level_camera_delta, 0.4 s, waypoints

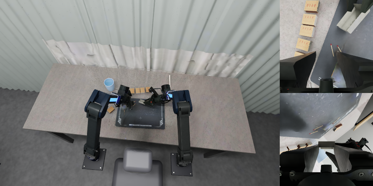R 39 1072 508, -88 47 1, -32 -59 -74, 31. L -64 1068 534, 36 84 40, 30 30 -91, 42. Camera 1161, 0 88 48, 100 0 0

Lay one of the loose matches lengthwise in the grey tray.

R496534503536485492490 L505540506467478516501
